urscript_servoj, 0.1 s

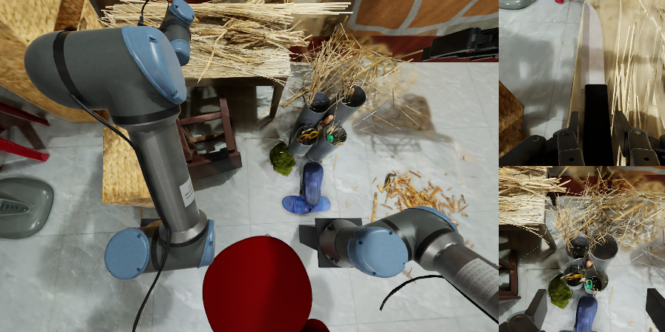R joints -72 -53 -111 -76 82 15, 375 -358 859, 51 2 -86, 2 -100 -2, 88. L joints -84 -136 -85 -52 132 -94, 688 420 431, -10 66 -74, 99 15 0, 34. Camera 82 14 1183, 24 -1 -97, 0 -100 1
servoj([-1.2519, -0.9264, -1.9424, -1.3227, 1.4368, 0.2547]) # right
rq_move(0) # right
servoj([-1.4705, -2.3764, -1.4803, -0.8997, 2.3072, -1.6451]) # left
rq_move(155) # left

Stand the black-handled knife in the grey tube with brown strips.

servoj([-1.4695, -2.3747, -1.4783, -0.9014, 2.3073, -1.6430]) # left
rq_move(255) # left
